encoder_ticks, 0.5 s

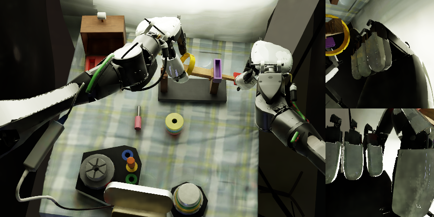R joints -19 -64 72 96 39 -127, 559 -200 82, 34 67 -66, -89 45 0, 0, tips 43 83 63, 45 58 67, 27 75 4, 41 71 -10, 53 70 -27. L joints 7 -91 85 59 40 -29, 553 -49 130, -7 -63 -78, 99 5 -13, 60, tips 16 -114 84, 16 -28 86, 19 -74 17, 37 -73 8, 51 -74 -6. Camera 11 -50 1016, 43 4 -90, 8 -100 0
1830,1316,2864,3141,2490,607,0,43,83,63,45,58,67,27,75,4,41,71,-10,53,70,-27,2130,1012,3012,2718,2508,1722,60,16,-114,84,16,-28,86,19,-74,17,37,-73,8,51,-74,-6

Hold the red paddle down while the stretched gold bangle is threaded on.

1843,1317,2863,3168,2487,568,0,43,84,63,45,59,67,27,75,4,41,71,-10,53,70,-27,2155,931,3074,2750,2514,1685,49,16,-115,84,16,-28,86,19,-74,17,37,-73,8,51,-74,-6
